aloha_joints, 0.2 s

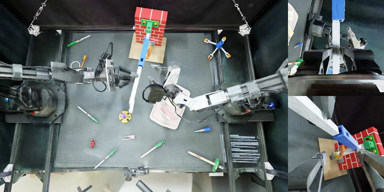R joints 13 -6 34 -81 55 58, 83 -51 238, 69 62 -38, 64 -25 73, 45. L joints 13 -6 49 14 -40 -119, 60 13 241, 6 -99 -8, 34 -6 94, 14. Camera -165 -10 877, 23 -1 -97, -1 -100 1
[0.225, -0.108, 0.857, 0.243, -0.703, -2.078, 0.22, 0.219, -0.107, 0.590, -1.416, 0.961, 1.008, 0.73]

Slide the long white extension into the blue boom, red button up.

[0.235, -0.103, 0.838, 0.265, -0.701, -2.095, 0.01, 0.219, -0.107, 0.590, -1.416, 0.961, 1.008, 0.75]
